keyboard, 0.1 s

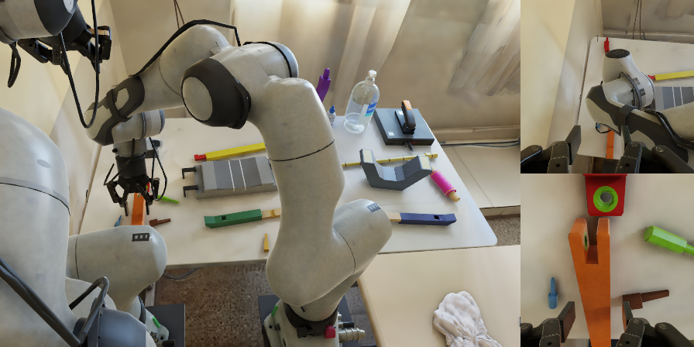R -291 882 631, 8 87 -49, 99 -1 15, 54. L -299 391 597, -9 90 42, 98 0 21, 48. Camera 922, 5 74 67, 100 -7 0

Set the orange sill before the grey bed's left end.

R> f2 s1 x1
